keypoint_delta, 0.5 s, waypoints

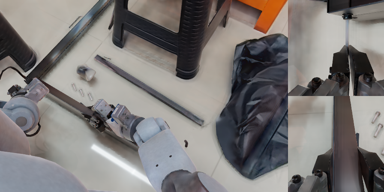R -195 904 393, -74 50 45, 52 0 86, 28. L -429 910 476, -37 70 62, 62 68 -39, 3. Camera 951, 0 89 45, 100 0 0

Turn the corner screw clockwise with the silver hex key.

R500500500513500523484500475 L488492506538527481504507501
